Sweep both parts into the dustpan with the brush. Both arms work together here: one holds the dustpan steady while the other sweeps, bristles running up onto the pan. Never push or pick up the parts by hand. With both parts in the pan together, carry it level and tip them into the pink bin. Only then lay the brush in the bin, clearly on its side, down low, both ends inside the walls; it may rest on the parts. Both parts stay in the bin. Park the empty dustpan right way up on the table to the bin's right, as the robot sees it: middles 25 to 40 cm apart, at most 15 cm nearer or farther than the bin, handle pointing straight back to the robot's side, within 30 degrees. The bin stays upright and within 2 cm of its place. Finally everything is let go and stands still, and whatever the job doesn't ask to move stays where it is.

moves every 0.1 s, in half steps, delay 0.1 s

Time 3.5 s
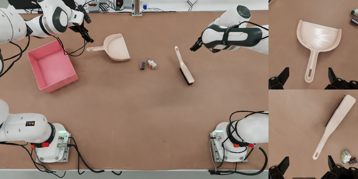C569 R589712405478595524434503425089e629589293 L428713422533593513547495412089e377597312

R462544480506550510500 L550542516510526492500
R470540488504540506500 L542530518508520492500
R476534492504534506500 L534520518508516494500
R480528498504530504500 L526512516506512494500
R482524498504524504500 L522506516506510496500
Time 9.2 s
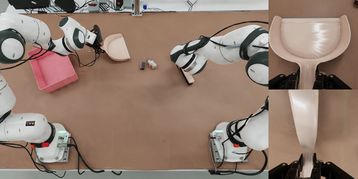C569 R576746402485591538407501463025e608604316 L440749423541590512528500404033e377615335

R500498498500500500476 L496502500500500502468
R500498498500500500476 L496502500500500502468
R500498498500500500476 L496502500
L496500498
L496500498
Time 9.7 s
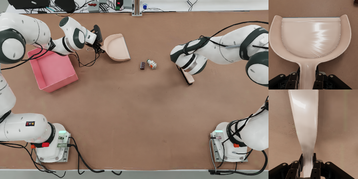C569 R576746402485591538407501463025e608604316 L439749424541591512527500404033e377615335

L496500498
L496500498
L496500498
hold
hold
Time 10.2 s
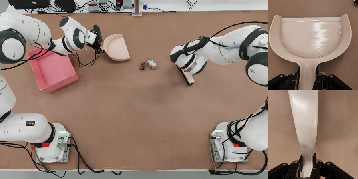C569 R576746402485591538407501463025e607603316 L439749424540591512528500404032e377615335

hold
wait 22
R498484498 L502496498
R498468498 L504494500
R496440496500496500490 L504490500
R490416492500492500490 L504484500
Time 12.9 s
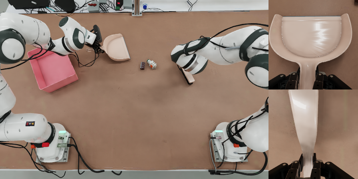C569 R576744403486591538407500464025e607602312 L439749423540591512528500404032e377615335

R490406484500488500490 L504480502
R480422470500474500490 L506468504500502498490
R474444462500460500490 L510456506500504498490
R468468460500448500490 L516454508500510500490
R468482468504440498490 L522456510500516500490
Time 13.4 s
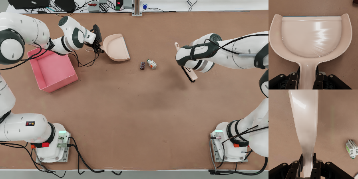C569 R572731398480592535412499453024e610595300 L439747422540591511528500404032e377614334

R466488474504440500490 L528466512500520498490
R464492476506440500490 L534476518502522498490
R460492478506440500490 L538482520502524496490
R458492478506438500490 L542486522504526496490
R456490480506438502490 L546490524504528496490
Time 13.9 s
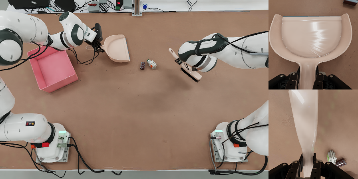C569 R566731390469592525434498425024e615593298 L441744421539592506518499402032e377612332

R456490480506440502490 L548492526504528494490
R456490484506440502490 L550496528502528494490
R454490486506440502490 L550498530502528494490
R454492486506440502490 L548498532502528494490
R456492488506440502490 L550498532504528494490
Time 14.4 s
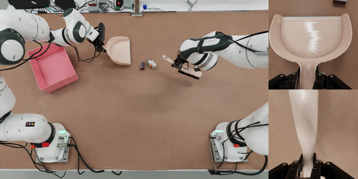C569 R558730381460591511465496406024e617592297 L445743420538593500503498400032e378614333

R458494488508440500490 L550498532504530492490
R460496488508438500490 L550496530502530492490
R460496488508438500490 L550496528502528492490
R460498488506438500490 L550496530502528492490
R460502490506438500490 L550496530502528492490
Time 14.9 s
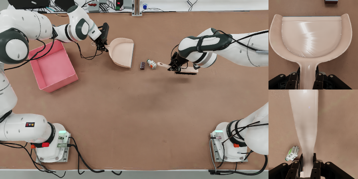C569 R551729374456590497501497400024e617592297 L449743421537593494488498401032e379617336

R460504492506440500490 L550496530502528492490
R458510492506440500490 L550496530502528492490
R458514494506438498490 L550496530502528492490
R458520496506438498490 L550496528502528492490
R456524498506438498490 L552496528502528492490
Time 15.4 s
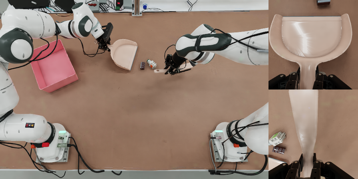C569 R544726365458589482536498407024e617592298 L454743422535593488474498403032e381620339

R456528500506438498490 L550496528502528492490
R456530500506438498490 L550496528502528492490
R456528502506440498490 L546496528502524492490
R458528504504446498490 L542498526502520490490
R464528510504454498490 L538498526502518490490
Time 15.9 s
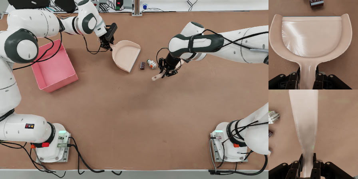C569 R538726358466589469566499425024e613594300 L458743422532593484461497408032e384624341

R468528512504460498490 L532498524502514490490
R472528516504466500490 L530496522502512490490
R474528516504468500490 L528494522500510490490
R474526516504470498490 L528494520500510492490
R476526518504474498490 L528494522500510492490
